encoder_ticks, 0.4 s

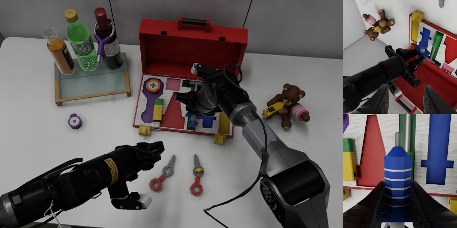R joints 29 123 -100 3 56 30, 426 -46 107, 24 22 -95, -2 -97 -23, 24. L joints -57 68 -49 26 24 97, 240 41 265, 60 -54 -60, 4 77 -64, 34. Camera 4 -22 954, 42 4 -91, 10 -99 0
2381,3448,909,2084,2684,2389,24,1404,2817,1494,2344,2316,3153,34

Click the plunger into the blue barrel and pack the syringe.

2363,3577,812,1935,2728,2415,0,1404,2816,1494,2343,2316,3154,34
